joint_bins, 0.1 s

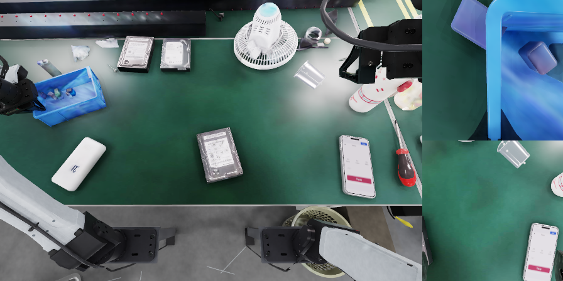R joints -12 77 98 -84 -6 -11, 275 -270 305, 46 1 -89, 1 -100 0, 98. L joints 40 130 105 -57 6 15, 376 518 32, 18 0 -98, 41 -91 7, 4. Camera 51 -7 555, 38 0 -93, 0 -100 -1

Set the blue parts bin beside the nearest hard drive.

128 128 128 128 128 128 255 128 126 132 122 128 128 0
